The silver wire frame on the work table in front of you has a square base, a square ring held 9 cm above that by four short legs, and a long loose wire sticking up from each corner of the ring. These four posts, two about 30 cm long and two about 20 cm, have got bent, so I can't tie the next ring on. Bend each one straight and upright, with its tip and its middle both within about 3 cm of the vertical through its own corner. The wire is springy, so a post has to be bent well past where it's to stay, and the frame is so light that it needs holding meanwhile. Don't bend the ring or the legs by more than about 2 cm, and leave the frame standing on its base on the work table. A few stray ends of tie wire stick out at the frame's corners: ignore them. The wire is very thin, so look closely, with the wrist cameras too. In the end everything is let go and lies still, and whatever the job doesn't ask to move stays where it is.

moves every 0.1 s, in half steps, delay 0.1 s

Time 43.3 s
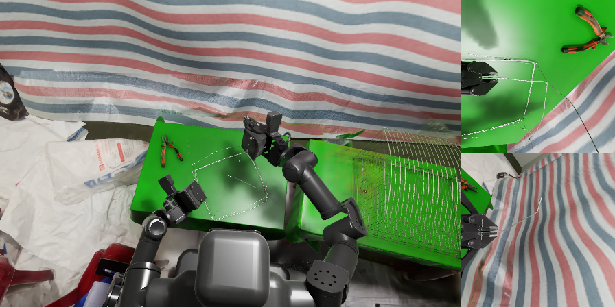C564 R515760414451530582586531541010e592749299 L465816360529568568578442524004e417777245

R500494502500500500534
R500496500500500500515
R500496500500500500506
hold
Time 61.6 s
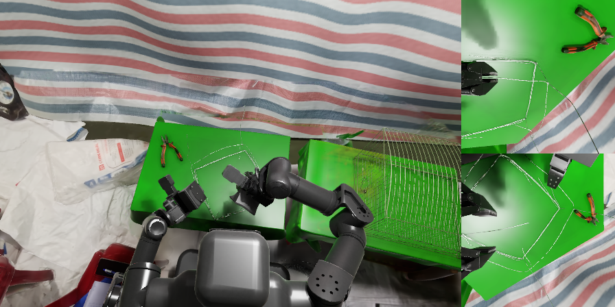C564 R514786357481583552554464576044e594737306 L465817360529568568578442524004e417777245

R505506491499498490500
R501506492499498492500
R500504496e501472512
Re505472509
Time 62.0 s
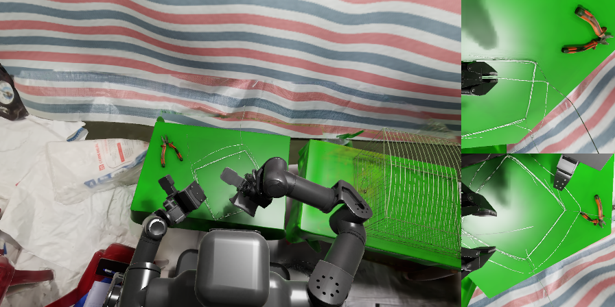C564 R513787356484584551552463577044e593734308 L465817360529568568578442524004e417777245

R506498503
R504500500
hold
hold
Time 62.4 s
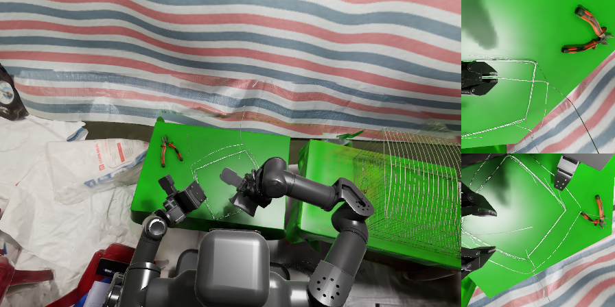C564 R514787356485584552552462577044e593732308 L465817360529568568578442524004e417777245

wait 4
R498524516502498498500
R496550531502496498500
R495556527
R492554521500498498500
R491552525e487500508
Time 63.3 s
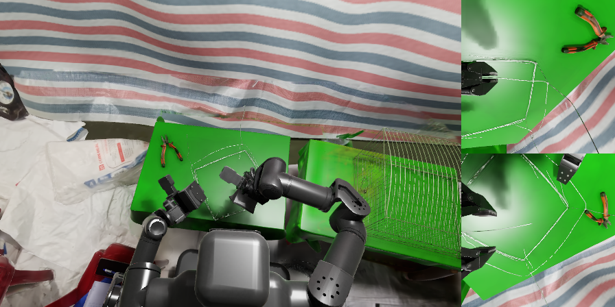C564 R513796363484583553549460577044e592733309 L465817360529568568578442524004e417777245

R495534513498500500460e493494507
R503510506500500498460
R500498502502500500468
R500500502500500500488
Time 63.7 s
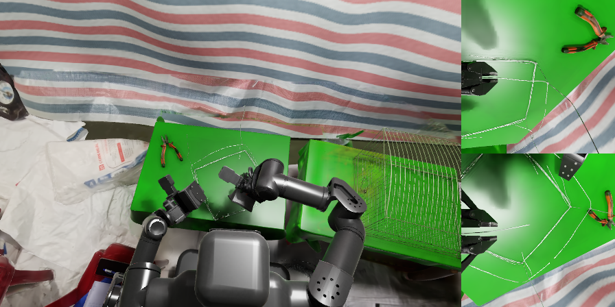C564 R513800364484583553549460577002e591733309 L465817360529568568578442525004e417777245

hold
hold
hold
R507486495508500513499
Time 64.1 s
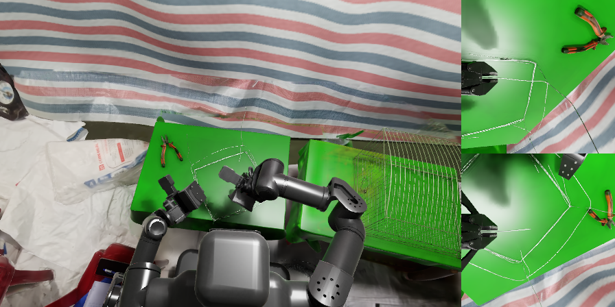C564 R513800364484584552549461578002e594733307 L465817360529568568578442525004e417777245

R513470492515500528499
R521464489518500534499
R523462489518500534499
R529466487518500532499
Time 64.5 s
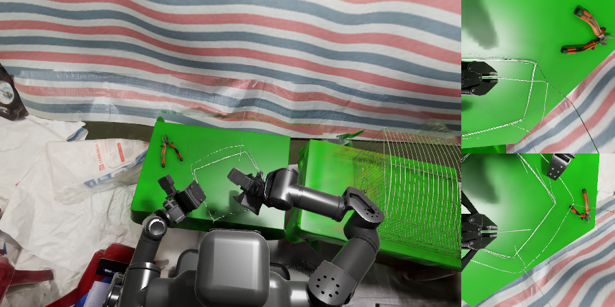C564 R515793363466571562558464573002e606733298 L465816360529568568578442525004e417777245

R531468486518502532499
R534474484516502532499
R534478482516502532499
R538482481516502532499
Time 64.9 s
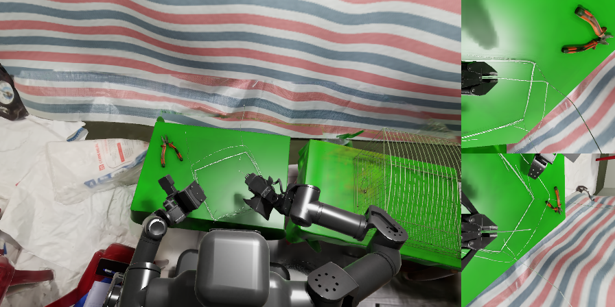C564 R521786361451551571566469568002e618732283 L465817360529568568578442524004e417777245

R540486479516502532499
R542492479514502533499e526504432
R544498479514504533499e517508444
R546500480514504533499
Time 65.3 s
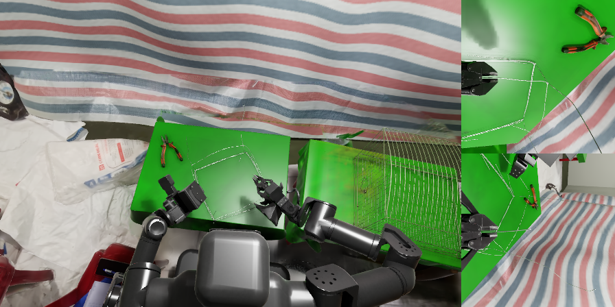C564 R527781358442528576574478564002e624732271 L465817360529568568578442524004e417777245

R546502482514504533499
R546508482514504533499
R546512482514504533499
R544514483514504533499
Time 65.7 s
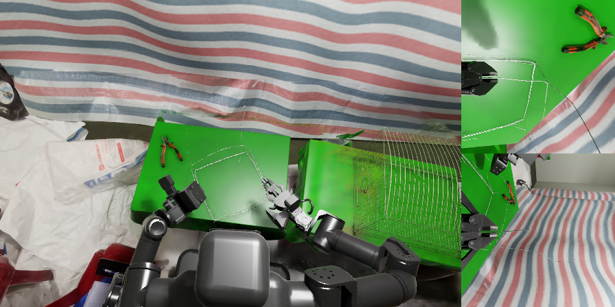C564 R536779355439503579579490561002e624736265 L465817360529568568578442524004e417777245

R544514483514504531499
R527516489506504517499
R523518491506504515499
R525514491508502519499
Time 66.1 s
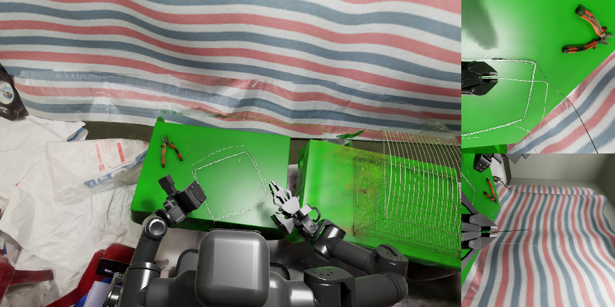C564 R542780352441485580581499559002e620744264 L465817360529568568578442524004e417777245

R525518491506502519499
R516516496503502510499
R514516496501502508499
R516518496501502508499e482526488
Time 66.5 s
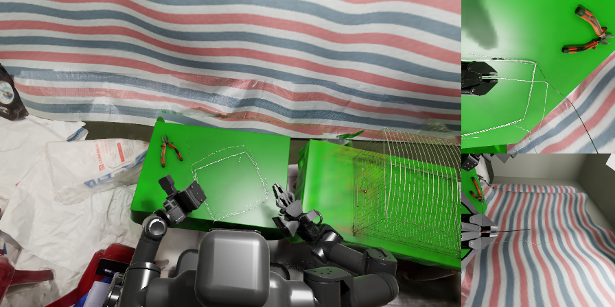C564 R545780351444475579580506559002e616750263 L465817360529568568578442524004e417777245

R515518494501504510499e480528486
R515518494501504510499
R513518494501502508499
R514518496503502508499
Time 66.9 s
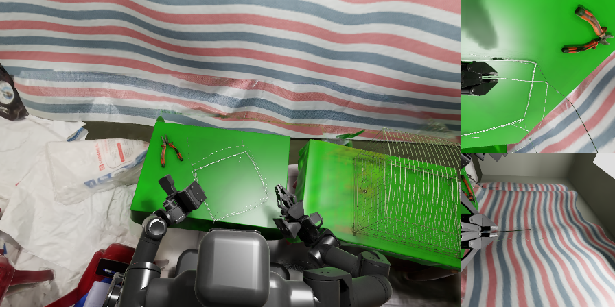C564 R548781350447467578580510559002e613755262 L465817360529568568578442524004e417777245

R510518497
R506518497
R502516500
R502516500
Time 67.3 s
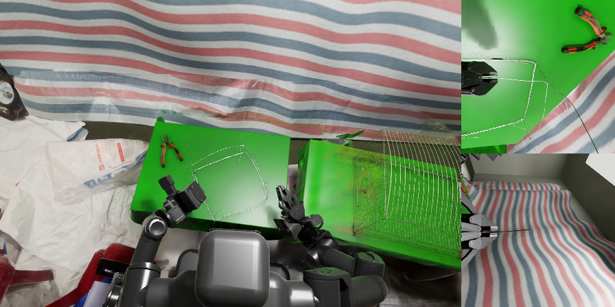C564 R549781349448464578580511558002e610758262 L465817360529568568578442524004e417777245

R502516500
R502516500
R502514500
R502514500
R502516500
R511514491505500507499
R522514479514500516499
R512514484509502511499
R501510494e487514490
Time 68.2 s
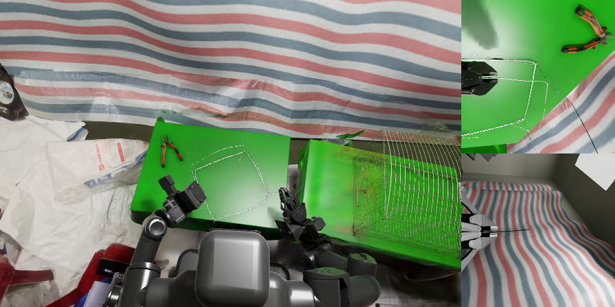C564 R552782347452455575580514559002e607760262 L465816360529568568578442524004e417777245

R486504504489500489499e522484483
R475502511482500480499
R471500511479498476499
R467502512477498477499
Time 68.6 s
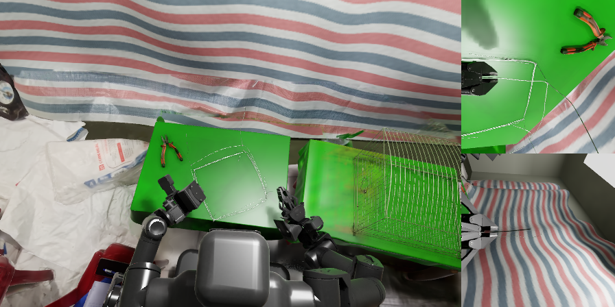C564 R549781349449467579581511557002e612756260 L464817360529568568578442525004e417777245

R463502512477496475499 L504500498
R461502511479496474499
R459504511479496472499
R455506513481494472499
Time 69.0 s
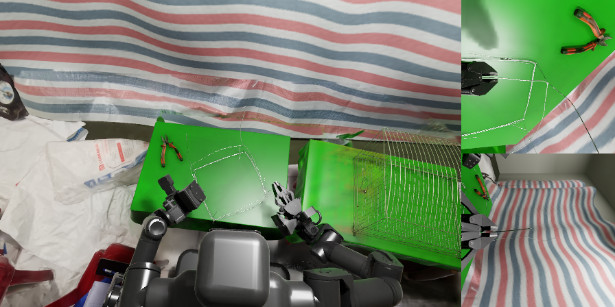C564 R542780353444488582583504556002e620746261 L464817360529568568578442525004e417777245

R472506505488494483540
R490508497495498495540
R500508496498500500534
R500500498500500500515 L494500503
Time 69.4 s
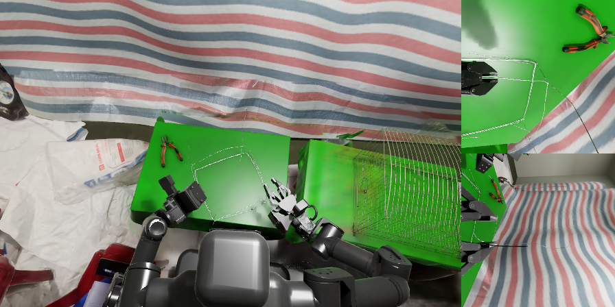C564 R539781354442497582582501558040e622742262 L465817360530568567578442524004e417777245

R498500498500500500505 L494500503
L496500502
L496500502
L496500502
R514500480
R524502465
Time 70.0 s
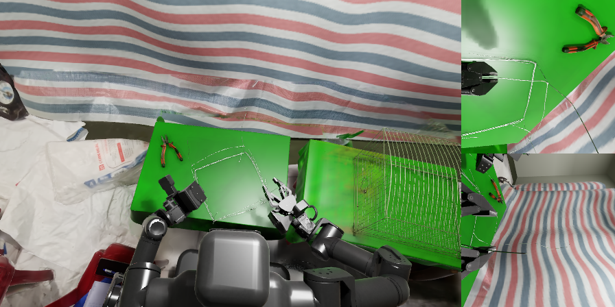C564 R539780353442496581581502558044e623741261 L465817360529568568578442524004e417777245

R528506462
R516504478
R514502482
R514500480
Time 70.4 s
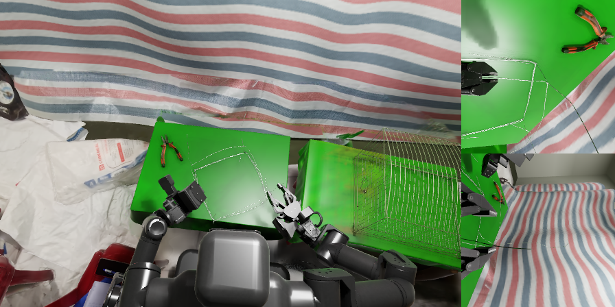C564 R543781347442496581581502558044e625738259 L465817360529568568578442524004e417777245

R516502480
R512502484
R510502487
R509502487
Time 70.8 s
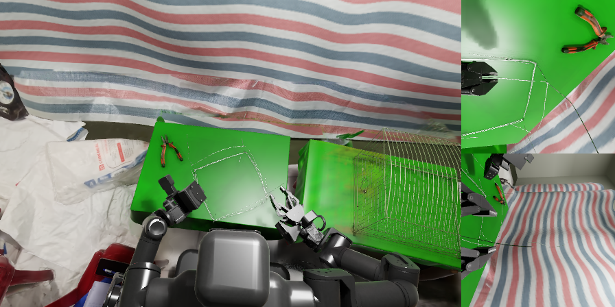C564 R545781344442497581581502558044e626737257 L465817360529568568578442524004e417777245

R509502489
R509500489
R507500491
R505500493
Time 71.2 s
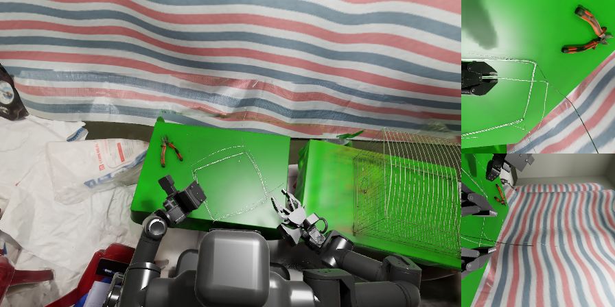C564 R547781342442497582582502558044e626736256 L465817360529568568578442524004e417777245

hold
hold
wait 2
R505494522496504515500
R511490543493508529500
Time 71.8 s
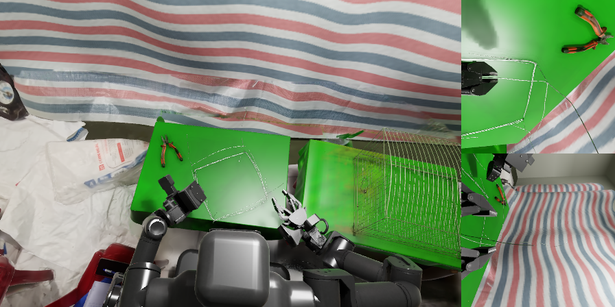C564 R548781343443496582582506557044e625737257 L465817360529568568578442524004e417777245

R496492553496506521500
R480492555501502508500
R484488536502502504460
R496490517502502502460
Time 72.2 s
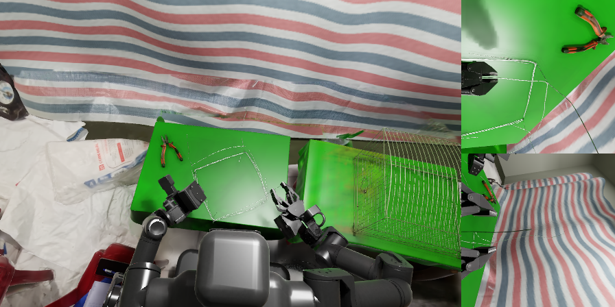C564 R546780351446492584582515554033e623741259 L465817360529568568578442524004e417777245

R501496506500500500468
R500496504502500500487
R500496504
R500496504
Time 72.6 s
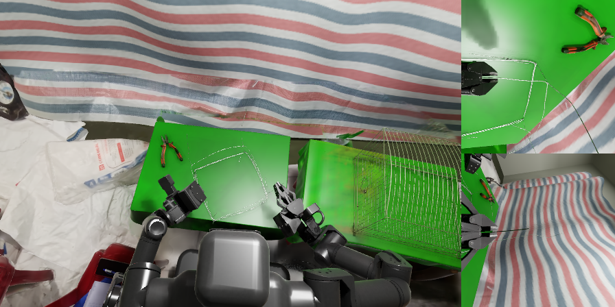C564 R546780352446492584583515554002e623741260 L465817360529568568578442525004e417777245

R500496504
R482496504498500486499
R466494506497500472499
R458492505496498466499
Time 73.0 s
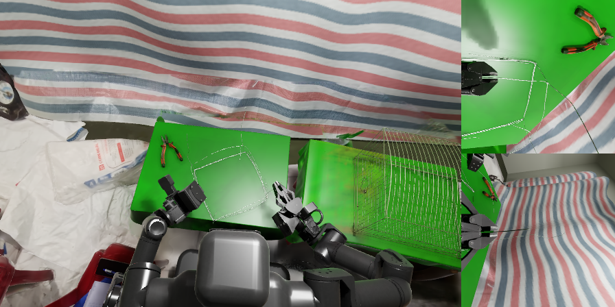C564 R543780353447498584584507553002e624739260 L464817360529568568578442525004e417777245

R456492503496498466499
R454496503496498468499
R452498502496498468499
R454500501496498466499
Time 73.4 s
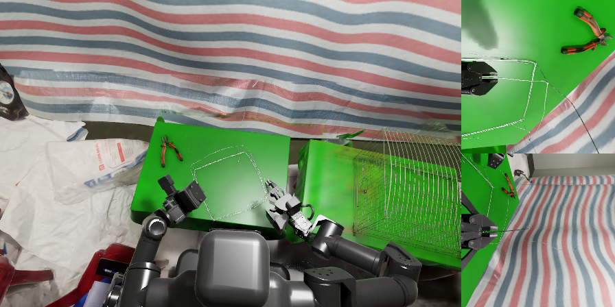C564 R535780354448514584584488553002e625735263 L464817360529568568578442525004e417777245

R454502501496498466499
R468498500498498482499
R484494498
R496498498
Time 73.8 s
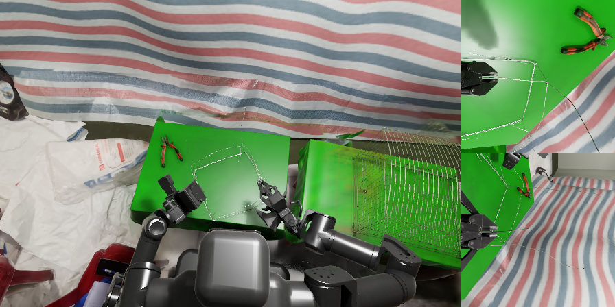C564 R530781355451524584581477554002e625735266 L464817360529568568578442525004e417777245

R496500498
R515496494502498518499
R533490492504498534499
R553506490502502534499
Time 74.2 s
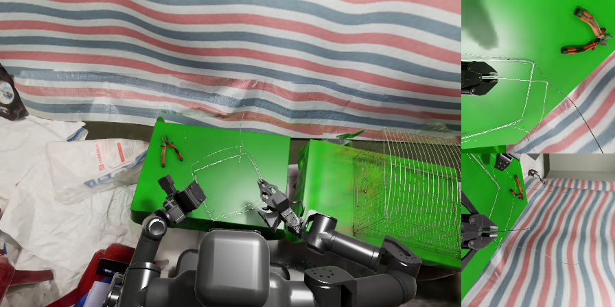C564 R532777354447514584583486555002e625735264 L465817360529568568578442524004e417777245

R555514489502502534499e498520468
R536518494500502518540e497516478 L494500501
R520518498496504502540 L494500503
R506504499498502500534 L494500503
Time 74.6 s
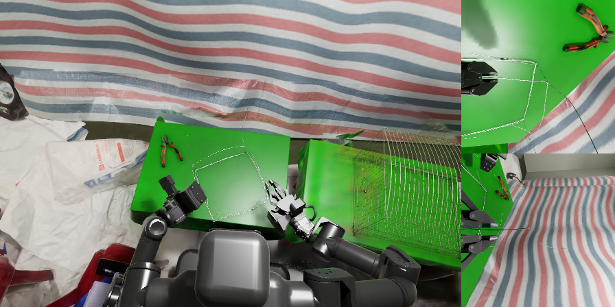C564 R538779353446506584584498554030e625737260 L465817360530568567578442524004e417777245

R504502500500500500515
R504504502500500500505
R504504502
hold
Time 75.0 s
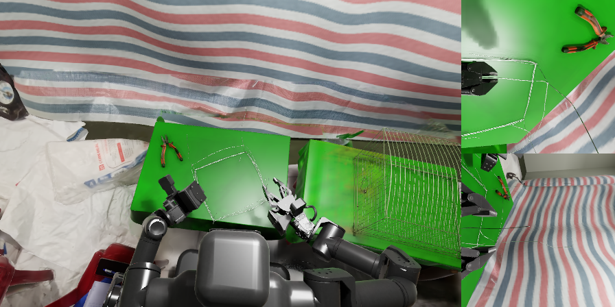C564 R538779353446506584584498554044e625736260 L465816360529568568578442524004e417777245

hold
R514500480
R524498463
R525502459
R513506474
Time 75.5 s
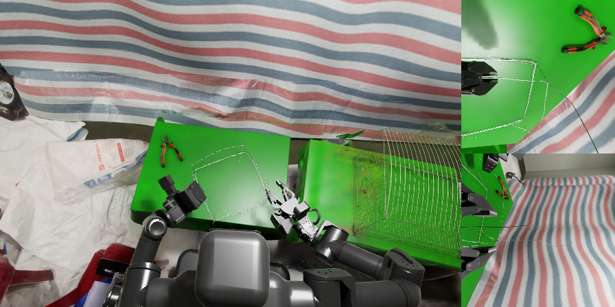C564 R542778348446505584584499554044e627734258 L465816360529568568578442524004e417777245

R510504479
R511500477
R511502477
R510504481
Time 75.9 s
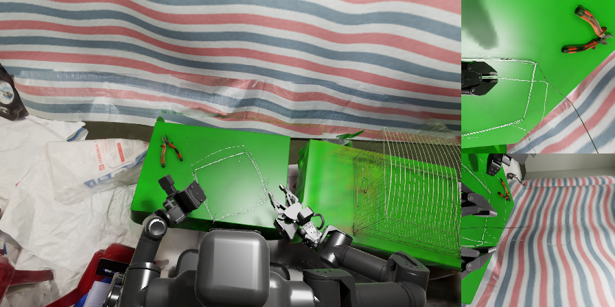C564 R544778345446505584584499554044e628731256 L465816360529568568578442524004e417777245

R506502483
R506502485
R506502485
R506502485
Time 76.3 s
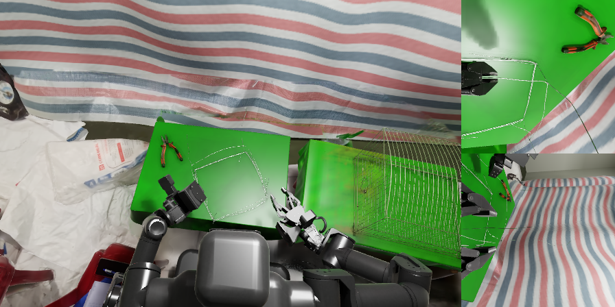C564 R546778342446505584584499554044e629729255 L465816360529568568578442524004e417777245

R505502487
R503502492
R499502494
R500502496
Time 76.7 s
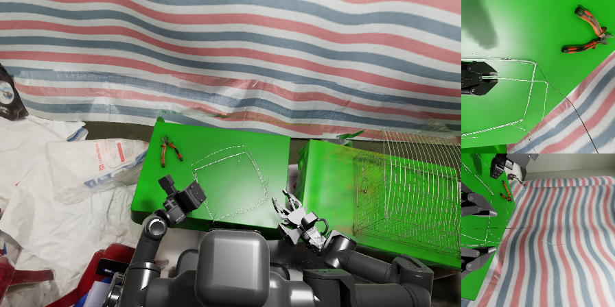C564 R547778341446505584584499554044e629728254 L465816360529568568578442524004e417777245

R500502496
R500502496
R500502496
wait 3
L500500500500500500540
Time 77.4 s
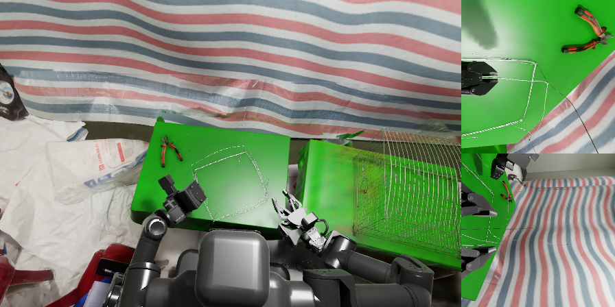C564 R547778340446506584584499554044e629728254 L465817360529568568578442524004e417777245

L500500500500500500540
L500500500500500500533
L500500500500500500514
L500500500500500500505
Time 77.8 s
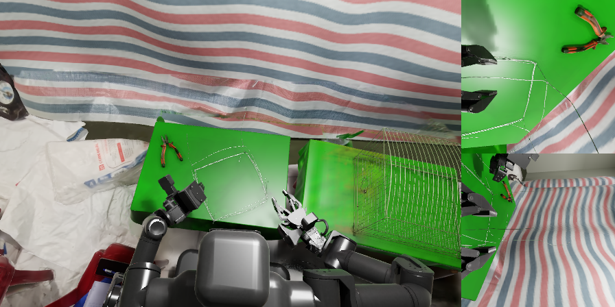C564 R547778340446506584584499554044e629728254 L465817360529568568578442524043e417777245

hold
hold
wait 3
L489476475
L480452452
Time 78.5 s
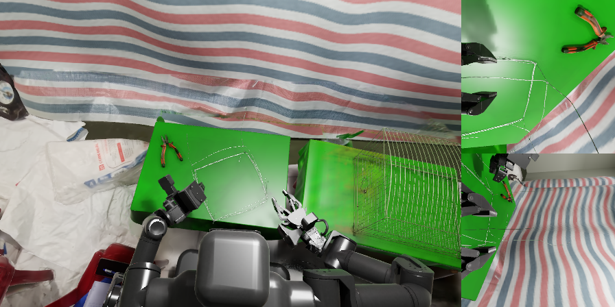C564 R547778340446506584584499554044e629728254 L464815359529568567578442525044e416776243

L477440442
L477440442
L486464465
L497488488
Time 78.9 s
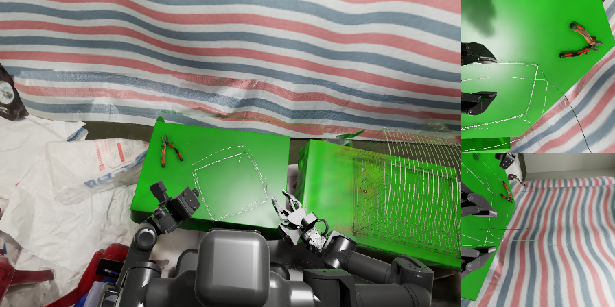C564 R547778340446506584584499554044e629728254 L459805349529567568578442525044e411773235

hold
hold
hold
hold
